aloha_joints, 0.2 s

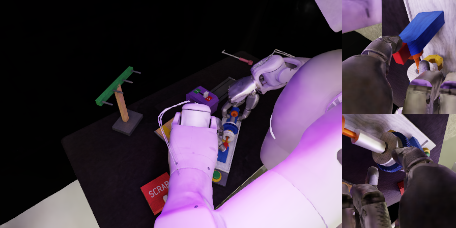R joints 42 -42 27 120 -115 41 -20, 295 18 113, -20 21 -96, -90 -43 10, 30, tips -56 -75 197, -50 -109 196, -28 -77 100, -9 -79 93, 10 -87 83. L joints 34 -67 35 119 -122 34 20, 247 149 105, -41 -10 -91, 73 -63 -26, 37, tips -52 73 198, -51 120 198, -23 75 103, -3 77 97, 16 85 87. Camera 59 525 703, 52 -42 -75, -63 -78 -1
[0.602, -1.163, 0.608, 2.075, -2.121, 0.589, 0.350, 0.39, -0.052, 0.073, 0.198, -0.051, 0.120, 0.198, -0.023, 0.075, 0.103, -0.003, 0.077, 0.097, 0.016, 0.085, 0.087, 0.736, -0.740, 0.474, 2.097, -2.001, 0.724, -0.347, 0.31, -0.056, -0.075, 0.197, -0.050, -0.109, 0.196, -0.028, -0.077, 0.100, -0.009, -0.079, 0.093, 0.010, -0.087, 0.083]

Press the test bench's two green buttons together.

[0.602, -1.170, 0.611, 2.080, -2.117, 0.588, 0.353, 0.40, -0.052, 0.074, 0.198, -0.051, 0.120, 0.198, -0.023, 0.075, 0.103, -0.003, 0.077, 0.097, 0.016, 0.085, 0.087, 0.743, -0.740, 0.490, 2.114, -1.978, 0.747, -0.363, 0.34, -0.056, -0.075, 0.197, -0.050, -0.108, 0.196, -0.028, -0.077, 0.100, -0.009, -0.079, 0.093, 0.010, -0.087, 0.083]
